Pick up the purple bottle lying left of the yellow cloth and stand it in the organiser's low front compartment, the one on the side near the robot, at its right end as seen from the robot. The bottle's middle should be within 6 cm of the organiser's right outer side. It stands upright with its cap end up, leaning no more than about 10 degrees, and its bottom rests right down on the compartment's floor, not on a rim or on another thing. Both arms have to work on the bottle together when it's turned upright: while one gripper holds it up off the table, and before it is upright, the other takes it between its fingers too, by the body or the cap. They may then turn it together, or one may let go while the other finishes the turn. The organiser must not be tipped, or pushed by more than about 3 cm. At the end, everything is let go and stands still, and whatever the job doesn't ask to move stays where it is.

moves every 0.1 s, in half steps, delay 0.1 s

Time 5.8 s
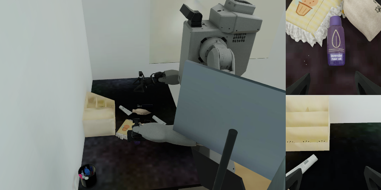C535 R482750641408537490490502599089e641736652 L490768522495582557600501507064e597713463

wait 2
L503524514
L505546529
L506552537
L503532526
L496520516502498500500
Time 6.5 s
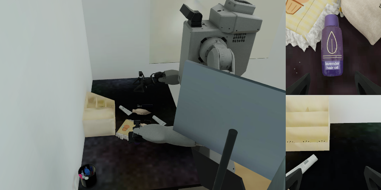C535 R482750641408537490490502599089e641736652 L492776527496582557600500506064e597716466

L493520511
L495522514
L496518518
L496514516
L493512509
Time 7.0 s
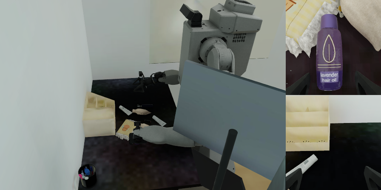C535 R482750641408537490490502599089e641736652 L492781530497582557600499507064e597719469

L493510507
L493508509
L495510512
L495508508
L494502503
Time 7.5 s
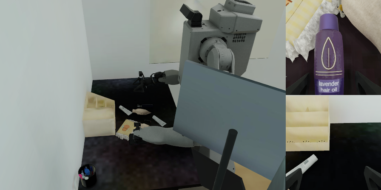C535 R482750641408537490490502599089e641736652 L492784531496582557600500507064e596720470

L494498501
L494498499
L494498499
L494498499
L496498500
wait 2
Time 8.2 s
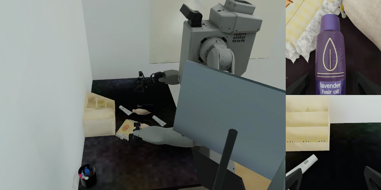C535 R482750641408537490490502599089e641736652 L491784532496582557600500507064e596720471

hold
R500500500500500500469 L500500502500500500460
R500500500500500500469 L500500502500500500460
R500500500500500500482 L500500500500500502460
L500498500500500500461
L502500500500500500461
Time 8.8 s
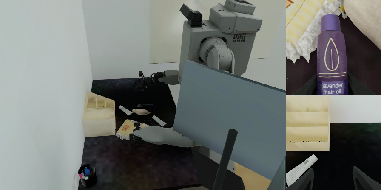C535 R482750641408537490490502599056e641736652 L491784532495582557600501507039e596720471

L500500498500500500461
hold
R497498486492494495500 L502476502
R497496470487490491500 L500450504
R492490461483486488500 L494432518508494503490
R490486457481484488500e470512515 L485428527513488507490
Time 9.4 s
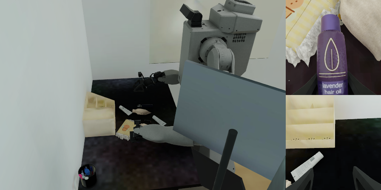C535 R482751637411541483486509599057e639736652 L491779533495581558600500508039e597720470

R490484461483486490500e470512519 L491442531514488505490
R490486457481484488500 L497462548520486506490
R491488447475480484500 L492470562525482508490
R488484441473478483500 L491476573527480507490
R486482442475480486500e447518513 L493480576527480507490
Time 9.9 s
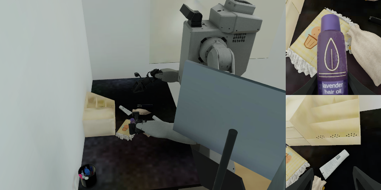C535 R481748624421547461473531591057e631740653 L487766542481571568597505522039e601723474

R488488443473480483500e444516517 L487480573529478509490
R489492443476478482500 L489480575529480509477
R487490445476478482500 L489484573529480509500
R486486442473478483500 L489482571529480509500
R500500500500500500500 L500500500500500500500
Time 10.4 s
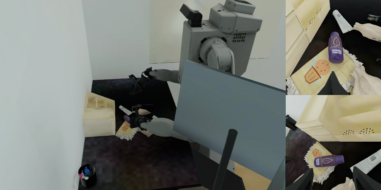C535 R479744609438546436465557575057e619743654 L483761559462551577591505541000e608732487

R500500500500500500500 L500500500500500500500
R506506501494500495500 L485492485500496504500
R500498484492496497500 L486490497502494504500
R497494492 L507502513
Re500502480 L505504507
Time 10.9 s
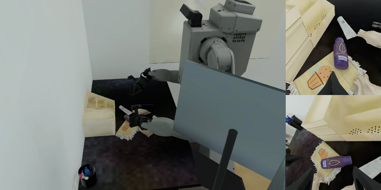C535 R479745608440545434465560572057e617744657 L481760560459549577590506544000e609734491

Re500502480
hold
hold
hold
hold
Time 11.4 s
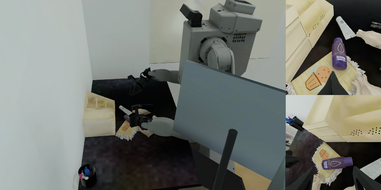C535 R479744608440544433465560572057e617744655 L482760560459549577590506544000e609734491

L501506512484498494540
L502512522469498491540
L499506530465498491540
L488496521465496493532
L487500515463496492519
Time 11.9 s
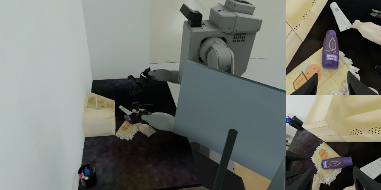C535 R479745608440545434465560572057e617744655 L484764566463566566590506544048e605734491

L488502517461496492508
L490500519464496495500
L488496517472498495500
L489496511478498496500
L488494503488498499500
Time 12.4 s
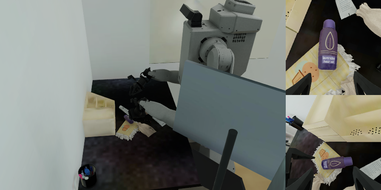C535 R479744608440544433465560572057e617744655 L484767571468585542589513543061e593733491

L492496503488498499500e480506516
L495504506484498496500e504532567
L496504518484498494500
L501506528485498492500
L508508525491498493500e515534592
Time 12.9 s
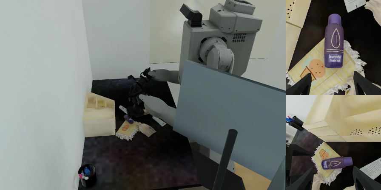C535 R479744608440544433465560572057e617744655 L482766571469591528589517542061e590737500

L502504518e511518551
L499500506
L499502492
L497500492
L497500494
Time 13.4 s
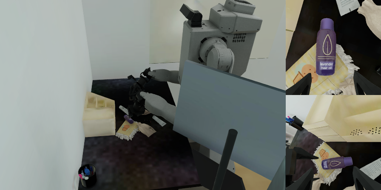C535 R479744608440544433465560572057e617744655 L483767575472592526589516542061e592742511

L498500496
L498500496
hold
hold
hold
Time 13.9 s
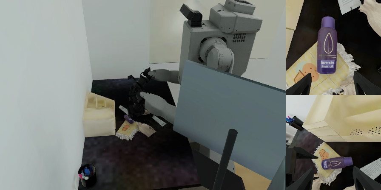C535 R479744608440544433465560572057e617744655 L483767574472592526589516542061e593742511

hold
L492520503510504503500
L483536504520506506500
L490546503520502502500e544520567
L506544519514504497500e534518564
L507532529508502497500
L502522522506502499500
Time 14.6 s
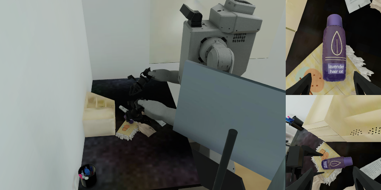C535 R479744608440544433465560572057e617744655 L480775573470588536590514541061e598744520

L493514509
L492514503e507506533
L493514505502500502500e508506539
L497510514
L504516518506502499500
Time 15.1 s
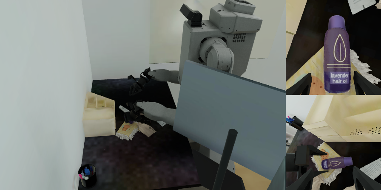C535 R479744608440544433465560572057e617744655 L477778574469587538590515541061e598745525

L503512508
L501506506
L502500504
L500498504
L500500504
L502500504
hold
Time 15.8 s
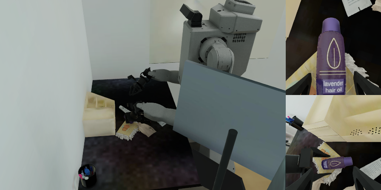C535 R479744608440544433465560572057e617744655 L478780576470587540591513540061e598745527

hold
hold
hold
hold
L496500502500500500460
L490500503500500500460
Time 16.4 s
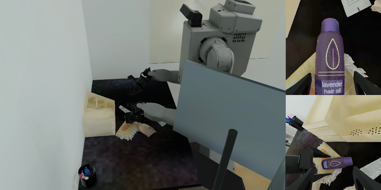C535 R479744608440544433465560572057e617744655 L478780576470587540591513540054e599745527

L492498503500500500460
L494500501500500500462
L496498500500500500462
L498500500500500500462
hold
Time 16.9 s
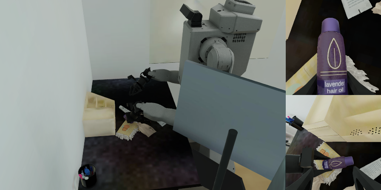C535 R479744608440544433465560572057e617744655 L477780577470586540591512541038e598745528

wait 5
L500478500504500502490
L500456500510498505490
R500500498e495498536 L502448500521496510490
R500500496e491498549 L504454500529496513490
R500500498500496498500 L512472505533498513490
R496498500 L517482508533498511490
